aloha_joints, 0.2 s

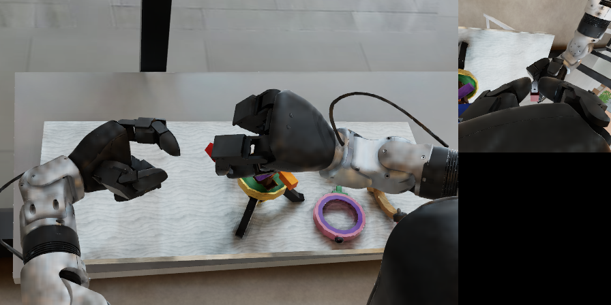R joints -82 -38 90 2 -15 -9 -46, 272 97 234, 11 65 -75, -25 75 62, 6, tips -17 93 120, -15 107 112, -53 60 56. L joints -31 44 -16 40 -55 8 -62, 297 159 204, -46 -83 30, 88 -46 7, 28, tips 2 64 128, 2 99 131, 42 40 58. Camera -135 202 780, 61 -16 -78, -8 -99 14
[-0.539, 0.774, -0.282, 0.700, -0.952, 0.139, -1.089, 0.29, 0.002, 0.064, 0.128, 0.002, 0.099, 0.131, 0.042, 0.040, 0.058, -1.435, -0.663, 1.566, 0.037, -0.254, -0.158, -0.812, 0.06, -0.017, 0.093, 0.120, -0.015, 0.107, 0.112, -0.053, 0.060, 0.056]

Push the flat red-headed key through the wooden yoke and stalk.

[-0.481, 0.806, -0.260, 0.553, -0.983, 0.172, -1.003, 0.36, 0.002, 0.065, 0.127, 0.002, 0.098, 0.131, 0.042, 0.040, 0.058, -1.448, -0.641, 1.547, 0.094, -0.111, -0.241, -0.738, 0.00, -0.017, 0.093, 0.120, -0.015, 0.107, 0.112, -0.053, 0.060, 0.056]
